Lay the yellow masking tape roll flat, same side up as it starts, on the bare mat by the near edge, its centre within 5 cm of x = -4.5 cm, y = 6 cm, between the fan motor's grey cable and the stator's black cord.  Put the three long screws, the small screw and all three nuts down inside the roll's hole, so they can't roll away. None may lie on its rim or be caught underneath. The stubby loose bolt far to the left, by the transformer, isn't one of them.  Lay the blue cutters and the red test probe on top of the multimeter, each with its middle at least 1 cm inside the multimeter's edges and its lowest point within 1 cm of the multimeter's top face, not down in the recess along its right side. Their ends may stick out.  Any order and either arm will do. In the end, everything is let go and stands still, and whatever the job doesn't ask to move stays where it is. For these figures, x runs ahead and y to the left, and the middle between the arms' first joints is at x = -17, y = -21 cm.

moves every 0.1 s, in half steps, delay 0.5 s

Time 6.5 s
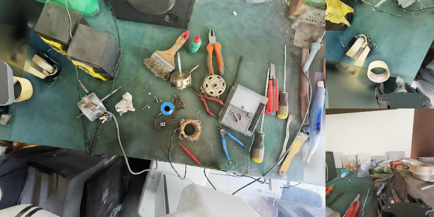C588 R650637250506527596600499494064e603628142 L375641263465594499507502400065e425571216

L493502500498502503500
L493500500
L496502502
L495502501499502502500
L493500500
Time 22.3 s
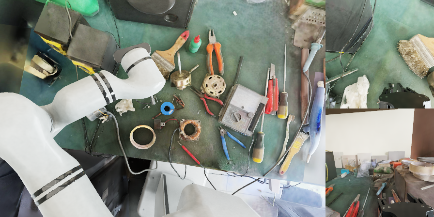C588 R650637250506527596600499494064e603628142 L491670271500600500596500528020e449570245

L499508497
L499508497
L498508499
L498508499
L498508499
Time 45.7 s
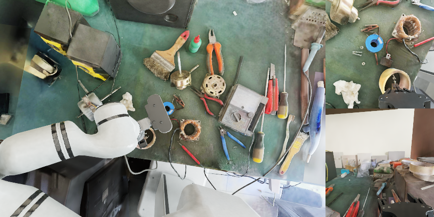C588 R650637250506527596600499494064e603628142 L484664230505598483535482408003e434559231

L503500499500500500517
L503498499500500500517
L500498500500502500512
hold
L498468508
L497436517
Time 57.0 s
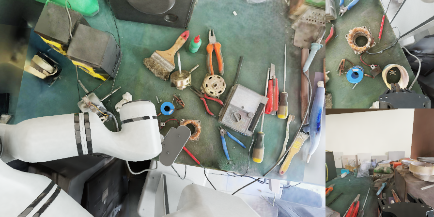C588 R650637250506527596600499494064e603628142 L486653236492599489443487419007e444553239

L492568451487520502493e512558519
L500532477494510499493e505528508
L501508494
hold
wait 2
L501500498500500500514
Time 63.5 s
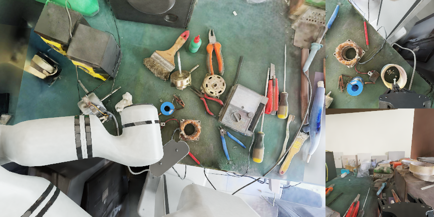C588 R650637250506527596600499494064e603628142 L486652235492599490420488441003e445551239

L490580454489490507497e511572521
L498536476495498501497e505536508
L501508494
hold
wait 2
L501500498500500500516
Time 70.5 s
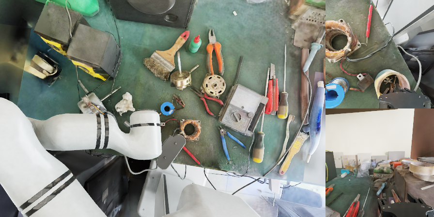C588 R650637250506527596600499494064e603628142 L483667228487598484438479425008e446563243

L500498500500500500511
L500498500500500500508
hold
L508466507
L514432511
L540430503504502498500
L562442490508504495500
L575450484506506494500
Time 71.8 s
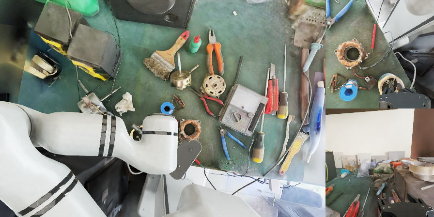C588 R650637250506527596600499494064e603628142 L493653227489598486437482424017e451555245

hold
L512504500e509504505
L538518495499500495500e532514517
L571536486499502490500e559524526
L593550474500504488500e589532530
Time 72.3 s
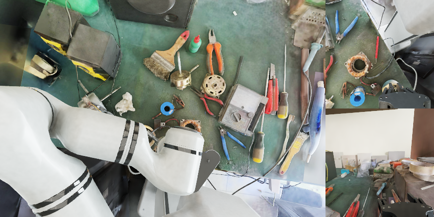C588 R650637250506527596600499494064e603628142 L500648225491599488435486426017e460553249

L600556462500510488500e607534527
L591558449498512492500e614534516
L574556446497514493500e609530504
L552546452499514495500e588522497
L531528467499508497500e556514496
L514510485e524506498
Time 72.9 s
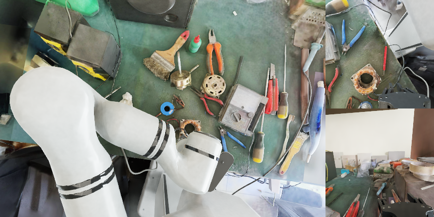C588 R650637250506527596600499494064e603628142 L515656222497599489434490425017e472558253

L504502498
hold
hold
hold
L500514500
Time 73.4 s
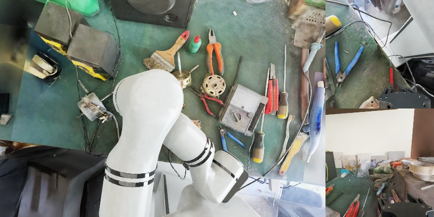C588 R650637250506527596600499494064e603628142 L529667211500599488428492431017e493564255

L501526498
L502526497
L502518497e490540501
L501510498e486540501
L499508497500500500491
L501508498500500500491
L499506497500500500485
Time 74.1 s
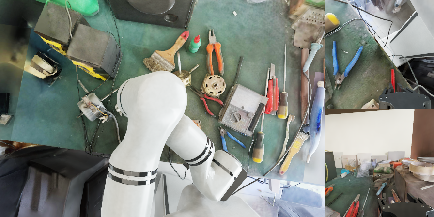C588 R650637250506527596600499494064e603628142 L529670211500599488428492431017e494566255

L498504499500500500490e488522500
L500502500500500500493e488520500
L498502499500500500493
L498502499500500500493
L498502499
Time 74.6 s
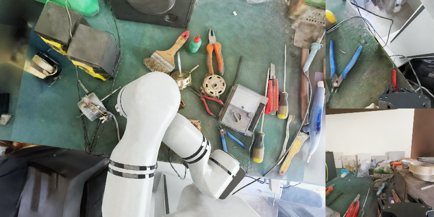C588 R650637250506527596600499494064e603628142 L529673211500599488428492431009e493572255

L498462499
L498424499
L514414515501494498493
L520420528502488501493
L538434546502480501493
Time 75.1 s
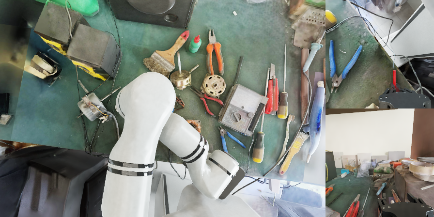C588 R650637250506527596600499494064e603628142 L529673211501599488428492431007e492573255

L553444559500474500493
L558448563501470498493
L556448559501470498493
L531470535500484500493
L508490510
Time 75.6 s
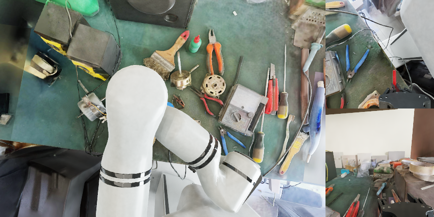C588 R650637250506527596600499494064e603628142 L533656214501599488432492427007e491562255

hold
hold
hold
L505500503e504500500
L518504509500498500493e513504498
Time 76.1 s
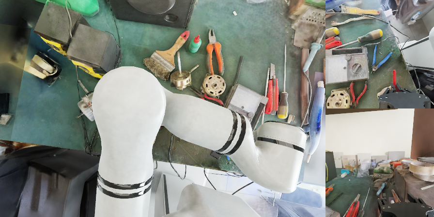C588 R650637250506527596600499494064e603628142 L544645227504599488448492415007e492555254

L535508516499496497493e522508499
L551514523500494496493e530512497
L564518533500490496493e538514495
L567522540500490496493e545516492
L569526548502490497493e548520489
L568530554504490498493e550522486
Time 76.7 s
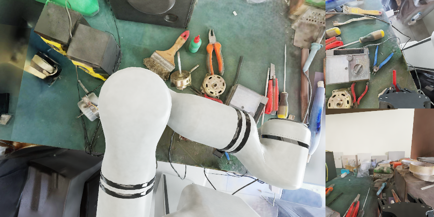C588 R650637250506527596600499494064e603628142 L547645228504599488449492414007e494556254

L561532557507490497493e550522483
L555532560508490498493e548520482
L548532561510490499493e547520479
L538528557512492500493e543518479
L529524552512494500493e535516481
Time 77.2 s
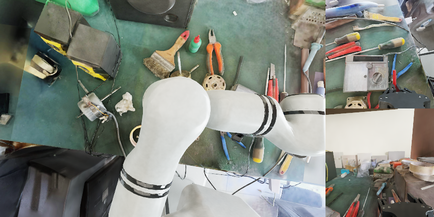C588 R650637250506527596600499494064e603628142 L564650240509599490457495410007e504560252

L522518546510494499493e528514484
L513514533507496500493e519512488
L508508518e512506491
L503504507e507502497
hold
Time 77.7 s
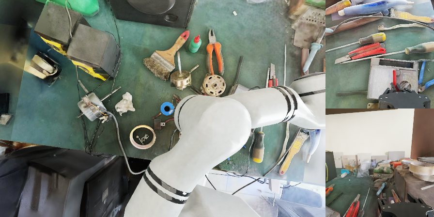C588 R650637250506527596600499494064e603628142 L576658257511599500466504406007e516565247

hold
hold
hold
L501508498
L500514500
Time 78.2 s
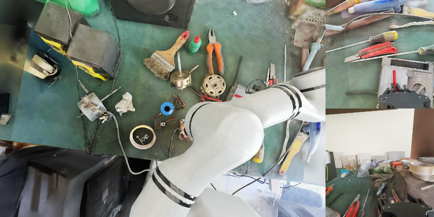C588 R650637250506527596600499494064e603628142 L578660263511599505468508406007e520567244

L500514500
L499508502
L498502499502500501514
L497498501502500501512
L499496502500500500509
hold
L494476487499504502500
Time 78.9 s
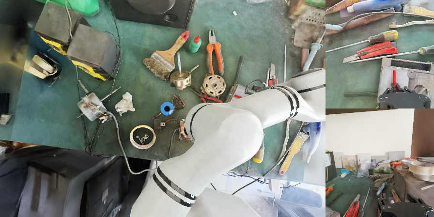C588 R650637250506527596600499494064e603628142 L579662263512599504468508406007e520568244

L488454477500510504500
L481446461498518508500
L473450444496522511500
L471452436496526514500
L470452440497526512500
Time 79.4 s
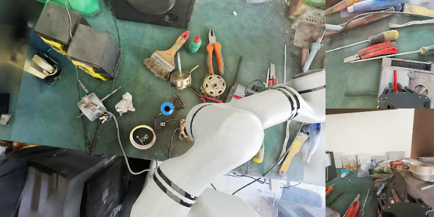C588 R650637250506527596600499494064e603628142 L578661262511599505467508406017e520567244

L484470467499516506500
L496488495
L501498503
hold
hold
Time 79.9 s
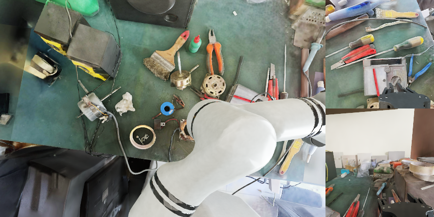C588 R650637250506527596600499494064e603628142 L572650248502600500450501414017e519559244

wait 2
L497504498500506500500e499502502
L488520486501522503500e498508503
L479540469502542504500e497516505
L473554451504560505500e494522506
L469558435501570503500e493526508
L467554427497570501500e490526508
L469546428496564500500e491524507
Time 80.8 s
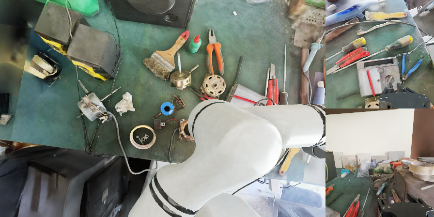C588 R650637250506527596600499494064e603628142 L570648245500600500442500419017e519557244

L475534436495552497500e494518506
L483520458495532497500e495512504
L493508484498512499500e499506502
hold
hold
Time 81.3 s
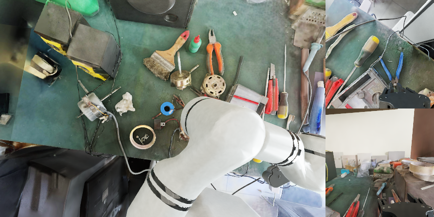C588 R650637250506527596600499494064e603628142 L563661230499600502407499464017e517562246

hold
hold
hold
hold
L500512500
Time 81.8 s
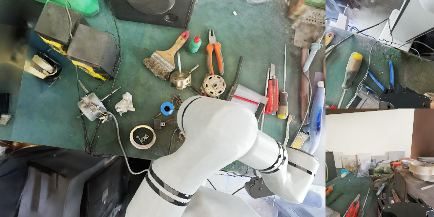C588 R650637250506527596600499494064e603628142 L560664223500600500401500483017e516564246

L500524500500502500500
L502528501
L502528501500504500500
L502530501
L500520500500502500500
L501510498
L503506499
L502506501498502499491
L502506501498502499491
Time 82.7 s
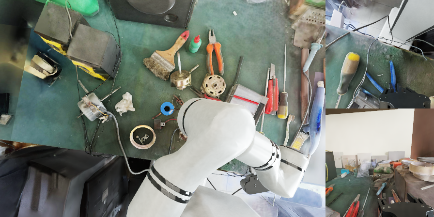C588 R650637250506527596600499494064e603628142 L560670224500600501401500485018e517567246

L499504502499498502485
L497504501499498502487
L497504501502500501488e497512501
L497504501502500501488e496512502
L497504501
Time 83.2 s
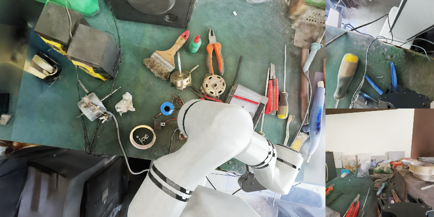C588 R650637250506527596600499494064e603628142 L561673223501600500401501487014e517570246

L497504501
L493494503
L491484504
L479472511
L475466518
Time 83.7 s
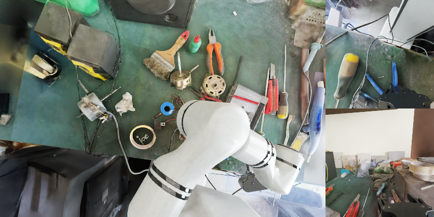C588 R650637250506527596600499494064e603628142 L561673223500600500401500486012e517571246

L484448519
L497432512
L517436531501484498490
L529448552501470498490
L537452564501464498490
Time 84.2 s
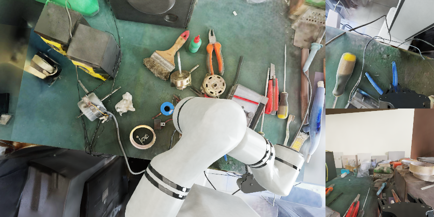C588 R650637250506527596600499494064e603628142 L558670224499600500401500487012e515568247

L538452562500462500490
L522470537500478500490
L508490507
hold
hold
